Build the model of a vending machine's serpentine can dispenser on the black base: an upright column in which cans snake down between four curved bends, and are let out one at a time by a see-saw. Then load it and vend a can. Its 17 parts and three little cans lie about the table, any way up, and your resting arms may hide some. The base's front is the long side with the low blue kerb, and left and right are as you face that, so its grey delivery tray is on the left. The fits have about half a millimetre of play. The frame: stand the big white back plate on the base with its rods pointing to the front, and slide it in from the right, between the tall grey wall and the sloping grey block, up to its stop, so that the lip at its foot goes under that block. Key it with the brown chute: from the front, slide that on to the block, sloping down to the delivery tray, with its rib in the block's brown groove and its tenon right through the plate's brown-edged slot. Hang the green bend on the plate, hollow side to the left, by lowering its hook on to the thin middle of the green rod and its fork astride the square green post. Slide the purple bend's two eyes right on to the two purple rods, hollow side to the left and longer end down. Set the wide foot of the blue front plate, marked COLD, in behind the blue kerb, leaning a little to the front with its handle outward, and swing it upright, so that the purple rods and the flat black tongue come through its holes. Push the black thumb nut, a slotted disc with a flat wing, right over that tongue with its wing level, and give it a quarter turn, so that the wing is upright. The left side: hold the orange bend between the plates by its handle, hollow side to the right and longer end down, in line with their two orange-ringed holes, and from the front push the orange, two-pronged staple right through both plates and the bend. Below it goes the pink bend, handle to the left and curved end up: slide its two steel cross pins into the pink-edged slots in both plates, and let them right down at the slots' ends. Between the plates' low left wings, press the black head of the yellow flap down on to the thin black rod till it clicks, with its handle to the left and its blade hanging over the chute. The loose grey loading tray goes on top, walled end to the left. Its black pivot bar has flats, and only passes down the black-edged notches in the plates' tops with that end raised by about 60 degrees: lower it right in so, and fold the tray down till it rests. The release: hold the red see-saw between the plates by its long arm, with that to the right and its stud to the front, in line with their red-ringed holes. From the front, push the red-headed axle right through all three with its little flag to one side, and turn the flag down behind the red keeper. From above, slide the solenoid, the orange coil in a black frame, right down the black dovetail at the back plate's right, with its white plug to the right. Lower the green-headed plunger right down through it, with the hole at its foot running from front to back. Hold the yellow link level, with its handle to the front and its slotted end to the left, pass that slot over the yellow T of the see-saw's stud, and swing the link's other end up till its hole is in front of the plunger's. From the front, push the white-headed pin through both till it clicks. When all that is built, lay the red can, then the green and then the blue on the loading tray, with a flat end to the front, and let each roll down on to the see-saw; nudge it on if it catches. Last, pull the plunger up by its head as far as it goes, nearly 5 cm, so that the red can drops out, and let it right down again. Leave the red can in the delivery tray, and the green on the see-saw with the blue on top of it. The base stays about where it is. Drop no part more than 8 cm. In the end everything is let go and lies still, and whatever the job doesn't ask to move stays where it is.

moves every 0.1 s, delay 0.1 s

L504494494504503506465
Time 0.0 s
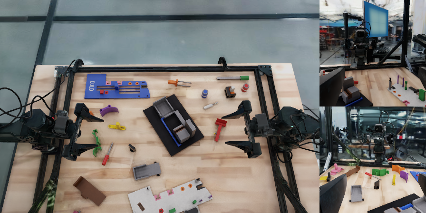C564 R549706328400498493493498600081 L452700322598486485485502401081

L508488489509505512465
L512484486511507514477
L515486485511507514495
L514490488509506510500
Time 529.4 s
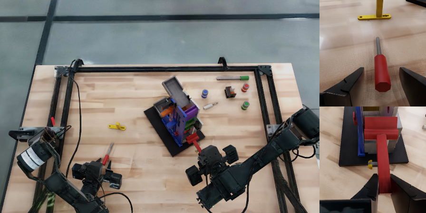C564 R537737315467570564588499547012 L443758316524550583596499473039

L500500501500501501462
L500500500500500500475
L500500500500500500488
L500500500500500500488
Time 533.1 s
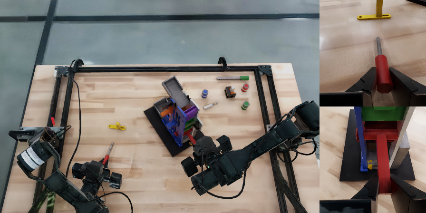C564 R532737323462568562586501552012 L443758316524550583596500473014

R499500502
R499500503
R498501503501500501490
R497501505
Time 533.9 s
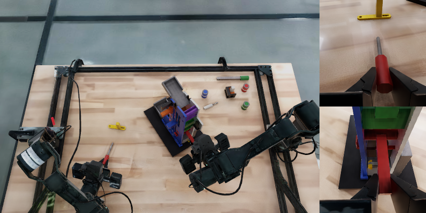C564 R530737326460565565586501552012 L443758316524550583596500473014

R499503502504500502490
R499503502503500502490
R498503503503500502490
R498503503503500502490
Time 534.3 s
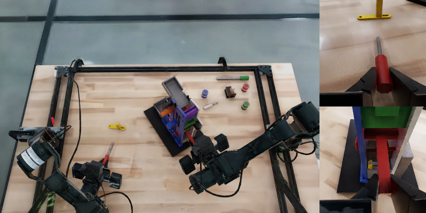C564 R530738327458561568586501552012 L443758316524550583596500473014

R499504503504500501490
R499502501
hold
hold
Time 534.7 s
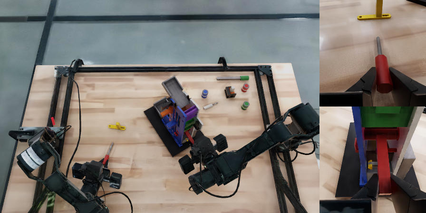C564 R529739328458558570586501551012 L443758316524550583596500473014

hold
L500491500
L500483501
L506481497499504501490
L512483493499509503490
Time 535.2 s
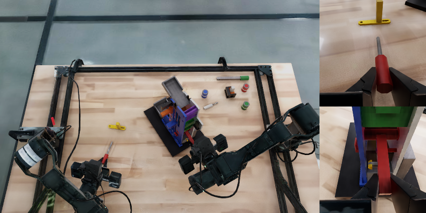C564 R529739328458558570586501551012 L443754316524550583596500472014

L514491491499510503490
L513499491499510503490
L513504491499509502490
L513504492499509502490
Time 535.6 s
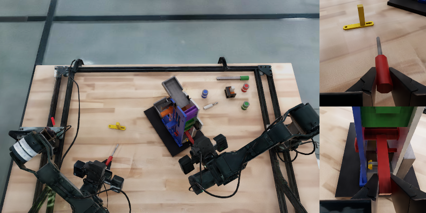C564 R529739328458558570586501551012 L449751313533553578591503460014

L509502494500506502490
L508501495501506502490
L511501493501508501490
L513502491500509501490
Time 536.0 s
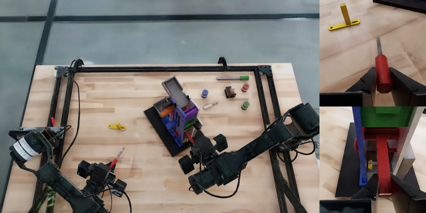C564 R529739328458558570586501551012 L453752310539554575587505451014

L513501491500509502490
L509500494501506501490
L510500494501506501490
L512499492502507500490
